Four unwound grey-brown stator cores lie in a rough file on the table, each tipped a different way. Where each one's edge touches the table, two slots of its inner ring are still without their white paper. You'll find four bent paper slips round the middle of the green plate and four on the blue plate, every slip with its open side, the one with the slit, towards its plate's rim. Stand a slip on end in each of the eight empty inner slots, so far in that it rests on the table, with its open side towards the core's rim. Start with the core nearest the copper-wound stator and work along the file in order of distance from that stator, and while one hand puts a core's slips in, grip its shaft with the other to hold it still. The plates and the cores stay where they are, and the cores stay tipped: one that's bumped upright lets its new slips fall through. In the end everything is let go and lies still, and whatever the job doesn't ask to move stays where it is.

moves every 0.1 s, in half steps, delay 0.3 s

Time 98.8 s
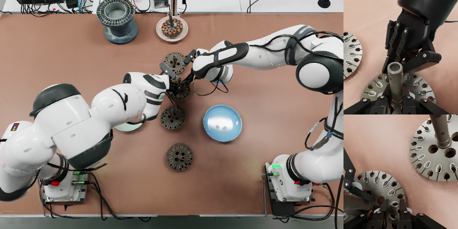C569 R518754392449586499547529583019e612619335 L513748383563571531557484420018e441622289

R530416496498494498500 L500504502500500500525
R538414480496488496500 L500502502500500500517
R542420464496482496514 L492482500500500500519
R544424456496478496513 L486462496500498498508
R544432440496472500526 L474446490500498498508
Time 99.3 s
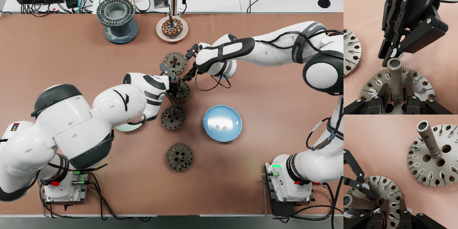C569 R520745395448585499546529584019e614615333 L513750383563571531557484420037e442622289

R545436426496466502514 L462434482
R537446412498464508516 L456430474490496498500
R531452402498462514500 L454430468480494498500
R523462418498470514500 L460438470478496498500
R513472416500472518500 L456440468470492500500
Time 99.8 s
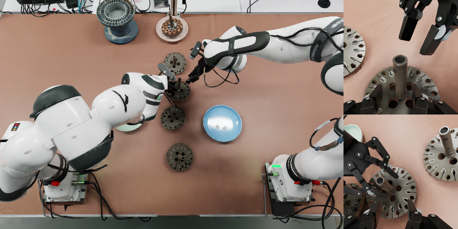C569 R525735386447584488531533589046e620607327 L510748383562571532558485420051e441621288

R503480414504474524500 L450444468462490500500e422428515
R501484428504478522500 L456450472466490500500
R495492426506478524500 L452448468462490500486
R487496426508480528500 L446448464458488500486
R484496440508484526500 L454454468464490500487
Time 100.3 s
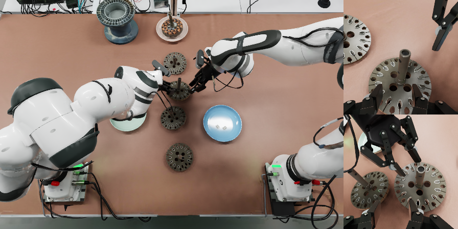C569 R525732370440576476508535593050e625603324 L503743379560576524562475426051e434613288

R474506440510486528500 L446450466462488500496
R464518442512486532500 L440450460458488500500
R466518458510490528500 L450454464466490500500
R460524462510492528500 L444454462462488502500
R452528466510494530500 L438454458458486504500
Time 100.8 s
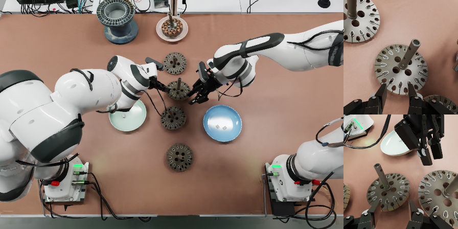C569 R523733356431567472490530595050e628603324 L495739375556582512569462438035e426607290

R446528470512496530500 L428456451452484506500
R444530470510496526500 L420454451450482508500
R448526482506498518500 L416456451450480510500
R448520494502502512500 L418456449450480510500e426464507
R458510508500504506500 L418460449450480512500e434470506
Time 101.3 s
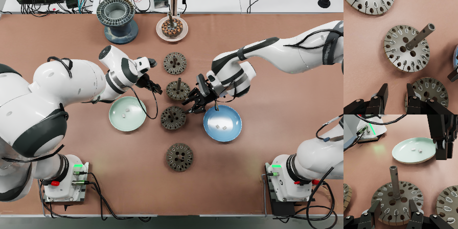C569 R517738346422556472479518596050e630609332 L484737369552586496576452456033e419602292

R468504514 L418466447452480514500
R476502514 L420472447452482518500
R480500514 L422476445454482520500
R480500512 L424480449454482522500
R482500512 L422484453454482524500
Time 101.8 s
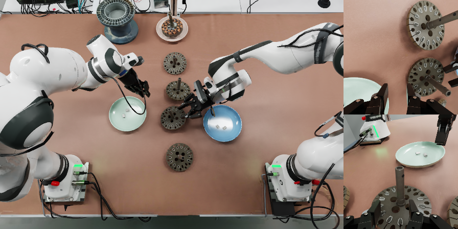C569 R512741343419552472477516596050e631617339 L469734362547585475584449483033e412598294

R484502510 L420488457454482526500
R490504506 L416494463454484528500
R496506504 L418504469456484532500
R500506504 L418514475456486534500
R502504504 L424522481458488538500e566550536
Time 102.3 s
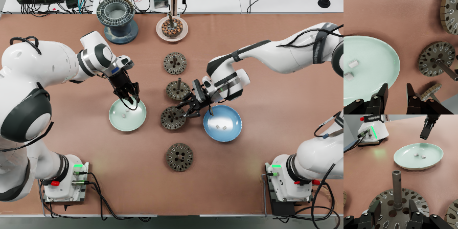C569 R510740344419552473478515596050e630617339 L457732352541579455590458508033e410598296

L428528485458492540500e576560543
Re508506506 L446526496472498534500
Re508504504 L452530500474500532500
R500496498 L458530498474500532500
R500496498 L464520500478500526500
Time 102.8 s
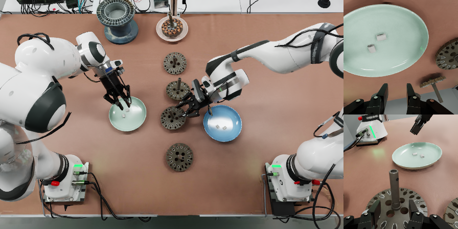C569 R510742345419552474479515596050e629618340 L446733345537570439593476529033e415603301

R500494498 L466522502480500522500
R502494498 L470520504482502520500
R502496500 L474516504484502518500
R504498500 L478518506488502516500
R506500500 L480518508492504512500
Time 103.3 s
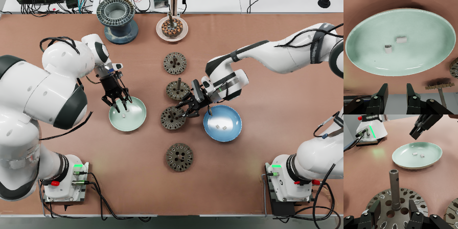C569 R509742344419552474479515596050e629618340 L441738344531565431594491534033e424610305

R506502498 L482518506494504510500
R504502496 L486516506496504508500
R502502494 L488510508496504506500
R502500494 L490506508496502504500
R502500494 L492502510
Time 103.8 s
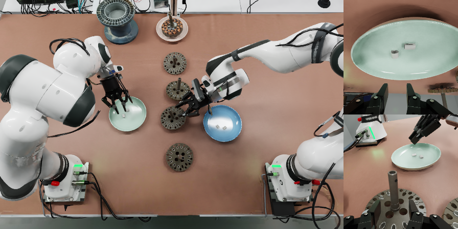C569 R510741345419552474479515597050e630618340 L439741343528563428594497534033e427614308

R502500496 L492500510
R502500496 L492498510
L494498508
L492498508
L492498504
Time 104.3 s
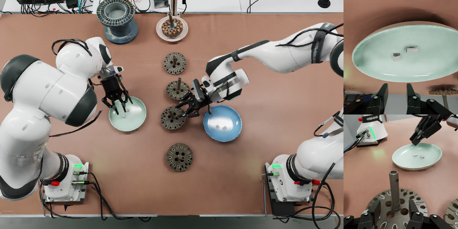C569 R510741345419552473479516596050e631619340 L439743343528563428594498534033e427616309

L490498500500504506500
L494498498
L498498498
hold
hold
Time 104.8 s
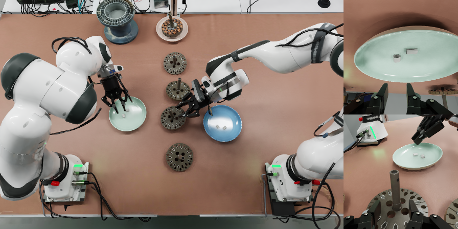C569 R510741344419552473479516596050e631619340 L438743345527563427594499534033e427616311

hold
hold
hold
hold
hold
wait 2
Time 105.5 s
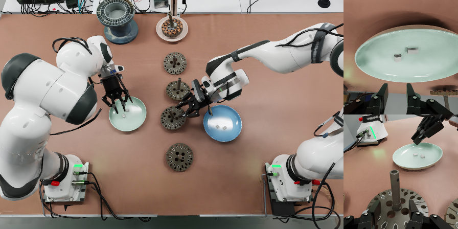C569 R510741344419552473479516596050e631619340 L438743344525563426594501533033e427616311

hold
hold
hold
L500500496
L498500496
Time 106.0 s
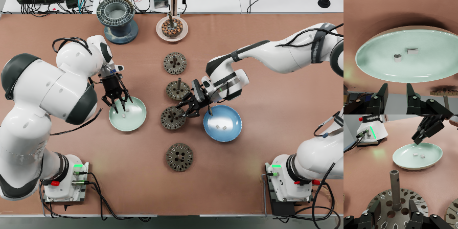C569 R510741344419552473479516596050e630619340 L438742345525563427594501533033e427616310

R492506498 L498516496500506498500
R482512496500500502500 L498532496498512498500
R472520492 L500548496498512498500
R464526492 L498558500498510498500
R462528496 L496558506500508498500
R458530500498504504494 L496554512500504496500
R458532506498504504494 L502546516500502494500
R460534508498506506494 L508540518498500492500
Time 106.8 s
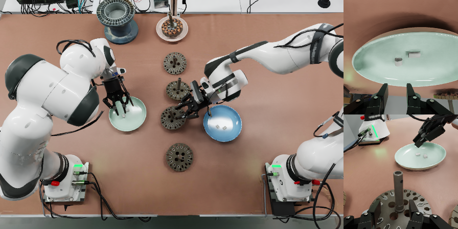C569 R508742342420553472477515596050e629619340 L438746342522564426595502530033e428618310

R468532510496506506500 L512532518498500492500
R470532510496506506492 L514532518498500492500
R470532510498506506492 L516534518500498492500
R472532512498506506492 L516532518500498490492
R472530510498504506500 L516532518500498490492
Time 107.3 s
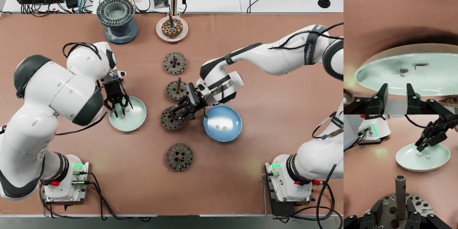C569 R505743340420553472476515596043e626620341 L436751342519564425596504528033e430621312

R474528510498504504500 L516528518500498490493
R478528510498504504500 L516526518500498490500
R480526512500504504500 L518524518500498490500
R482526512498504504500 L518524516500498490500
R482526512498504504500 L518524516500498490500
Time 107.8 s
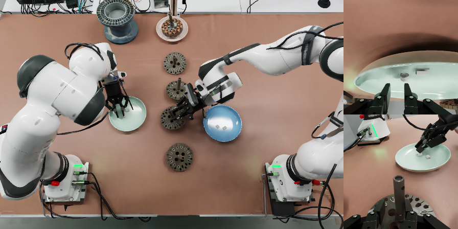C569 R503744340420553472477516596035e625622342 L436753342518564425596504527025e431622313

R484524508498504504500 L518524516500496490500
R486520502 L512522514498498494500
R492516496 L506518510
R496508496e506518512 L504508506
L504498500
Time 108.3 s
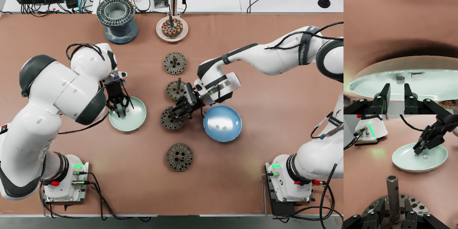C569 R502746342419552473478515596035e624624343 L437755343521564426596501528025e431623314

R502494498 L504500500
R502488498
R504488498
R504488498
R506490500
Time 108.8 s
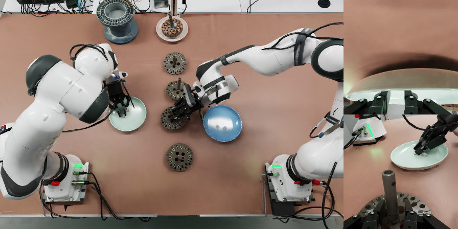C569 R500749342418551473478516596035e624629346 L437756344521562425596501528025e432626316

R508492500
R510496500
R510498498
R508498494
R506498492
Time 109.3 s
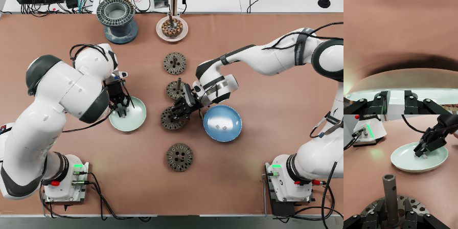C569 R500747342418551473479516596035e625628346 L438756344521562425596501528025e432626316

R504498492
R504498496
R504498498
hold
hold
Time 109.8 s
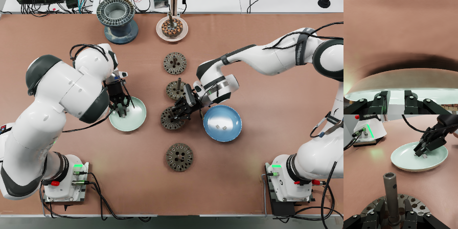C569 R500747342418551473479516596035e625628346 L438756344522562425596501528025e432626316

hold
hold
hold
hold
hold
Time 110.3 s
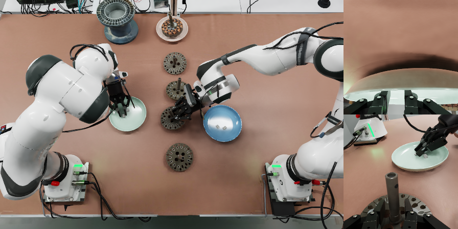C569 R501747341418551473478515596035e625627345 L438756344522562425596500528025e432626316

R498500500498500502464 L498500498502500500475
R498500500498500500464 L498500498502500500475
R500502502500500500466 L498500498502500500476
R500502502500500500482 L496496496500500500493
R500502502500500500482 L496496496500500500493
R500502502500500500482 L496496496500500500493
L496496496
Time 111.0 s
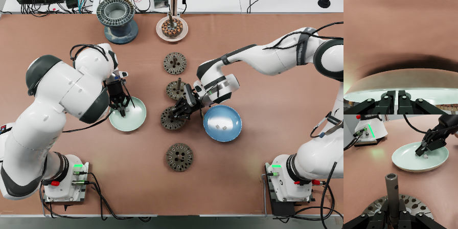C569 R501747341418551473478516596017e625627345 L438756345522563425596500528008e432626315

L496496496
L496496496
L496496496
R500504502 L496478496
R500506500 L496460496
R500506500 L498436496506502496493
R500506500 L498414494510502492493
R500506500 L506408492520504484493
R500506500 L510414488530508478493
R500506500 L518428484536512474493
R500506500 L524438480538514472493
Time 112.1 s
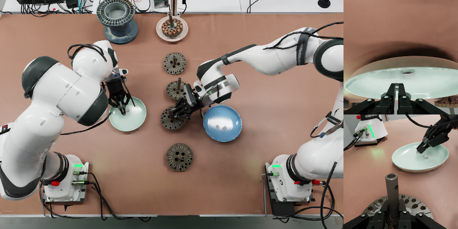C569 R501747341418551473478516596017e625627345 L440752347522566428596497527008e432622312

R500506500 L530448478538516472493
R500506500 L536456480540516474493e410414431
R500506500 L544462484540516474493e408424437
R500506500 L550466486540516474493
R500506500 L560470488540514472493
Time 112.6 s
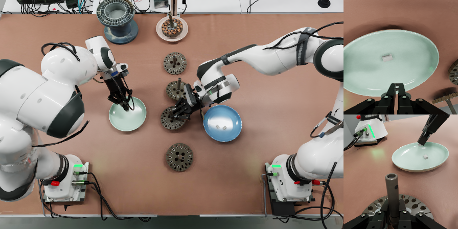C569 R501747341418551473478516596018e625627345 L446742348528579446596477516008e422607299

R500506500 L564472490542514472493
R500506500 L566474492542516472493
R500506500e506512508 L568476492542516474493
R500506500e506514508 L570478492542518476493
R500506500 L572482495542518478493
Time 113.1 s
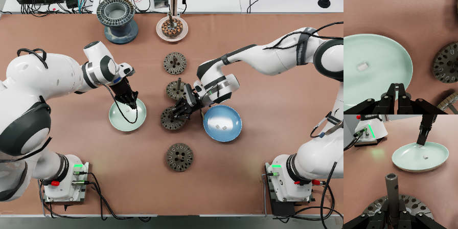C569 R501747341418551473478516596018e625627345 L456739349534588468593463496008e411597289

R500506500 L576488495542518480493e492494480
R500506500 L578492497544520482493
R500506500 L576500499546520486493
R500506500 L576508503548520490493
R500506500 L572518507548518494493
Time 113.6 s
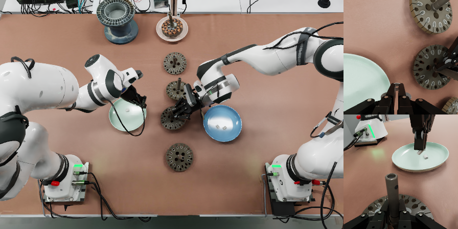C569 R501747341418551473478516596018e625627345 L470737349544589490586455474008e404593285

R500506500 L574528513550518496493
R500506500 L574536519548516500493
R500506500 L570540522546514502493
R500506500 L556534524534510504493
R500506500 L548534524526508504493
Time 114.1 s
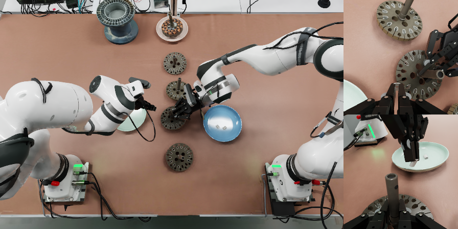C569 R501747341418551473478516596018e625627345 L482737347552584511577458452008e410595279

R500506500 L540530524520506502493
R500506500e514522514 L538526522518506500493e564550452
R500506500e514522516 L538522520514506498493e554546458
R500506502 L536520518510504498493
R500506502 L534518518506504498493
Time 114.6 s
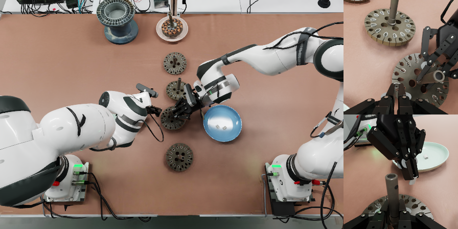C569 R501747341418551473478516596018e625627345 L488743347552582523575469442008e423602270

R500506502 L532518518
R500506502 L532518516
R500506500 L530516514
R500506500 L528512514
R500506500 L526510512
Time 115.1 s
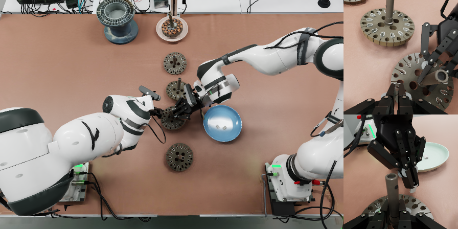C569 R501747341418551473477515596018e627629346 L490747347551582526574472439008e428607266

R500506500 L526508512
R500506500 L526508510
R500506500 L524506510
R500506500 L520508510
R500506500 L512508510
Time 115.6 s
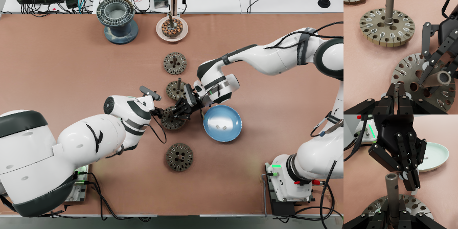C569 R501747341418551473477515596018e627629346 L490747347552582526574473439008e429608265

R500506500 L506506508
R500506500 L502504506
R500506500
R500506500 L500496498
R500506500 L500494496
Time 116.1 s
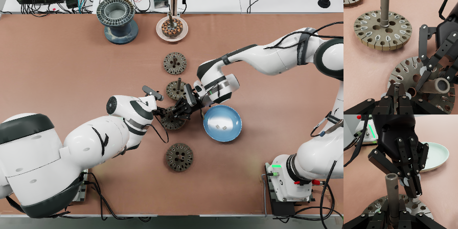C569 R501747341418551473477515596018e627629346 L493749349553581526573473437008e432610264

R500506500 L500494496
R500506500 L500494496
R500506500 L500496496
R500506500 L500496496
R500506500 L498496496
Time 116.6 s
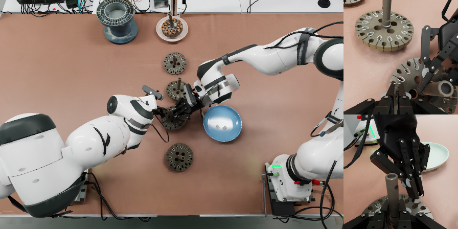C569 R501747341418551473477515596018e627629346 L493749349553581526574472438008e432611265

R500506500 L498496496
R500506500 L498496496
R500506500 L498496496
R500506500 L498496496
R500506500 L498496496
R500506500 L498496496
R500506500 L498496496
R500506500 L498496496
R500506500 L496498496
R500506500 L496498498
R500506500 L494500498
R500506500 L494500498
R500506500 L494500500
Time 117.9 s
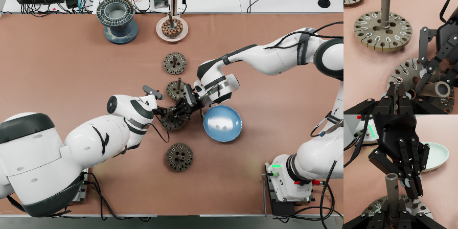C569 R501747341418551473477515596018e627629346 L494748349553581526574471439008e432610265

R500506500
R500506500
R500506500
R500506500
R500506500
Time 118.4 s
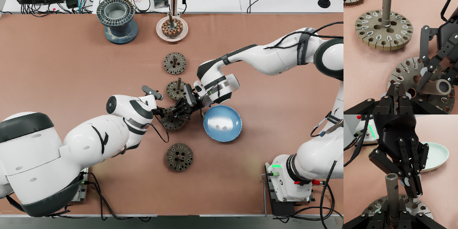C569 R501747341418551473477515596018e627629346 L493748349553581526574471439008e431610265

R500506500 L500506496502500500493
R500506500 L498512492
R500506500 L498512492
R500506500 L500516496
R500506500 L502518500
R500506500 L504518502
R500506500 L506520502
R500506500 L506520502
R500506500 L506522502
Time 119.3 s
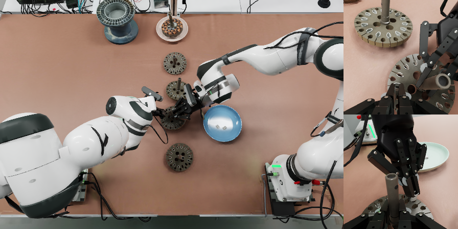C569 R501747341418551473477515596018e627629346 L492749347552581525573472438008e431610264

R500506500 L506522504
R500506500 L506522504
R500506500 L506522504
R500506500 L506522506
R500506500 L504522506
R500506500 L502522510
R500506500 L504516510
R500506500 L506508510
R500506500 L510502508
R500506500 L510498504
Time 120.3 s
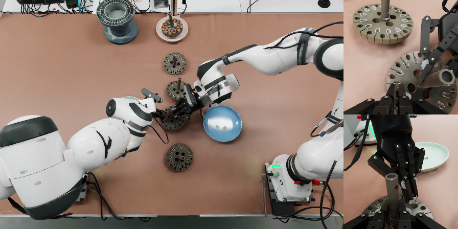C569 R501747341418551473477515596018e627629346 L492752347553581526574471439008e433612263

R500506500 L506498502
R500506500
R500506500 L500500500
R500506500 L498502500
R500506500 L500504500
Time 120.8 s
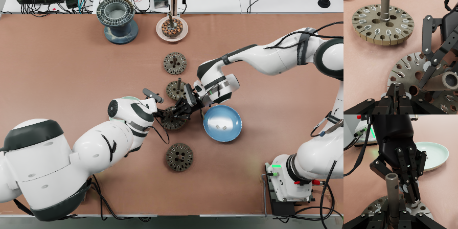C569 R501747341418551473477515596017e627629346 L494753348553580527573472438008e435614262

R500506500 L500506500
R500506500 L500506498
R500506500 L500506498
R500506500 L498506498
R500506500 L498506498
R500506500 L498506498
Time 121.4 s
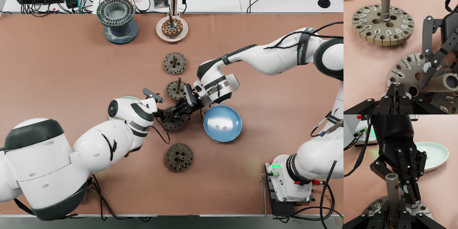C569 R501747341418551473477515596017e627629346 L494753348553580527574472439008e435614263

R500506500 L498506498
R500506500 L498504498
R500506500 L498504498
R500506500 L498504498
R500506500 L498504498
R500506500 L500502500
R500506500 L502500502500500498493
R500506500
R500506500
R500506500
R500506500 L502500502
R500506500 L502502502
R500506500 L502504500
R500506500 L502504500
R500506500 L502504500
R500506500 L502504500
R500506500 L502504500
R500506500 L502504500
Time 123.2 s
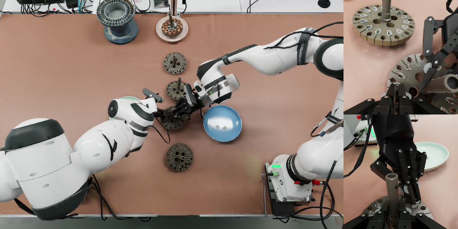C569 R501747341418551473477515596017e627629346 L494753348554580527574471440008e435614263

R500506500 L502504500
R500506500 L502504500
R500506500 L502504500
R500506500 L502502500
R500506500 L500498502
R500506500 L500492502
R500506500 L502492502
R500506500 L502492502
R500506500 L502492502
R500506500 L500494502
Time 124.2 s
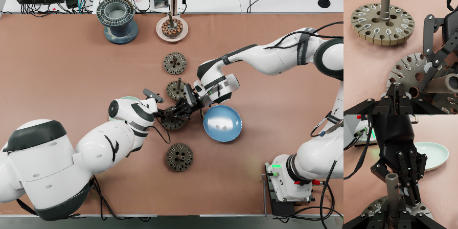C569 R501747342418551473477515596017e627629346 L494754348554580527574471439008e436615262

R500506500 L500496500
R500506500
R500506500
R500506500
R500506500
R500506500
R500506500
R500506500
R500506500
R500506500
R500506500
R500506500
R500506500
R500506500
R500506500
R500506500
R500506500
R500506500 L500498500500500500514
R500506500 L500498500500500500513
R500506500 L500498500500500500513
R500506500
R500506500
R500506500
R500506500
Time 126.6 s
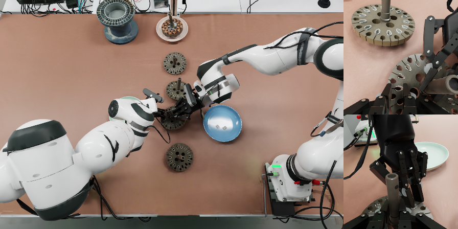C569 R501747342418551473477515596017e627629347 L494754348554580527574471439021e436615262

R500506500
R500506500
R500506500
R500506500
R500506500
R500506500
R500506500
R500506500
R500506500
R500506500
R500506500
R500506500
R500506500 L496490500
R500506500 L492480502
R500506500 L488468502
R500506500 L486458502
R500506500 L482450498
R500506500 L476446494
R500506500 L470448492492512500500
R500506500 L466450490490518500500
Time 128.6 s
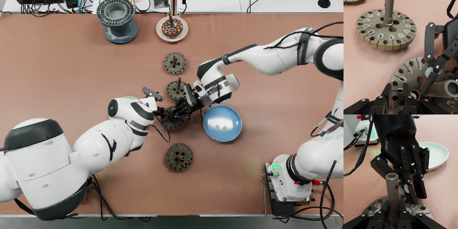C569 R501747342418551473477515596017e627629347 L494751350553580529575472440021e434613263

R500506500 L460454490484526502500e422432555
R500506500 L454454490480530502500
R500506500 L448456490474536504512
R500506500 L442458490470540506512
R500506500 L436460488468540508511
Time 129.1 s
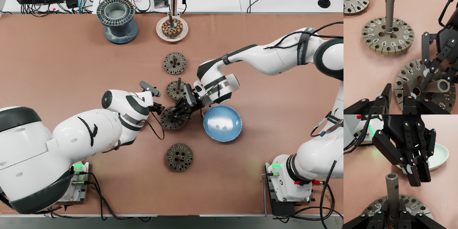C569 R501747342418551473477515596017e627629347 L489743351552582524570474433021e426605268

R500506500 L434462486466540512500
R500506500 L436468482466538518500
R500506500 L436474482468536522500
R500506500 L438480486470532528500
R500506500 L440482492474532534500e524510502
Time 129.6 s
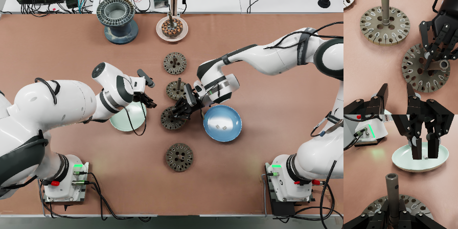C569 R501747342418551473477515596017e627629347 L478736353547588499553470421033e413597279

R500506500 L442484500476528540500e550522492
R500506500 L438490508480528546500
R500506500 L432502516486526554500
R500506500 L426510519488524560500
R500506500 L426516519492522564500
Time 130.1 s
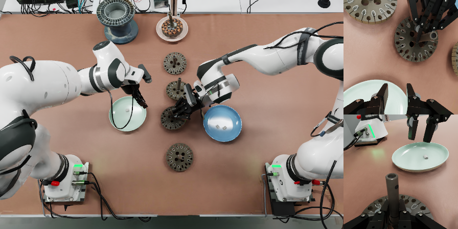C569 R501747342418551473477515596017e627629347 L468731349532591473539462416033e408595283

R500506500 L428520519494522566500
R500506500 L428520519496520568500
R500506500 L430520520498518570500
R500506500 L432520522500516570500
R500506500 L434520524502514570500
